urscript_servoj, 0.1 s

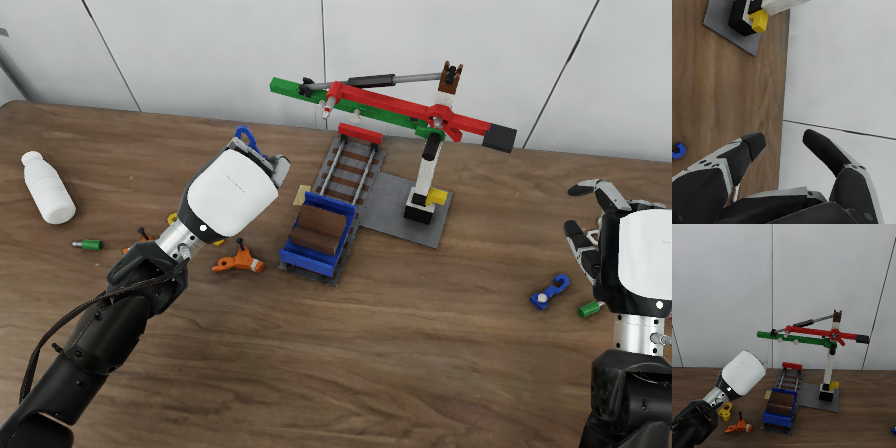R joints -13 -17 -17 -6 -61 -10 6, 526 -300 186, 74 27 -61, 62 7 78, 31, tips -9 129 179, -6 181 173, -12 129 110, -34 125 105, -51 127 109. L joints -27 23 -23 6 104 -6 11, 575 112 140, 77 0 -64, 32 -86 39, 22, tips 52 135 169, 48 178 163, 41 132 105, 62 128 97, 78 128 96. Camera 170 -50 759, 46 6 -88, 12 -99 -1
servoj([-0.2277, -0.2900, -0.2884, -0.1057, -1.0591, -0.1698, 0.1118]) # right
rq_move(177) # right
set_thumb([-0.009, 0.129, 0.179]) # right
set_index([-0.006, 0.181, 0.173]) # right
set_middle([-0.012, 0.129, 0.110]) # right
set_ring([-0.034, 0.125, 0.105]) # right
set_little([-0.051, 0.127, 0.109]) # right
servoj([-0.4757, 0.3948, -0.4022, 0.1029, 1.8159, -0.1093, 0.1888]) # left
rq_move(200) # left
set_thumb([0.052, 0.135, 0.169]) # left
set_index([0.048, 0.178, 0.163]) # left
set_middle([0.041, 0.132, 0.105]) # left
set_ring([0.062, 0.128, 0.097]) # left
set_little([0.078, 0.128, 0.096]) # left

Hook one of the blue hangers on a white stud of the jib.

rq_move(168) # right
set_thumb([-0.009, 0.130, 0.178]) # right
set_index([-0.006, 0.180, 0.173]) # right
servoj([-0.5221, 0.4113, -0.4571, 0.1684, 1.8907, -0.1004, 0.3289]) # left
rq_move(255) # left
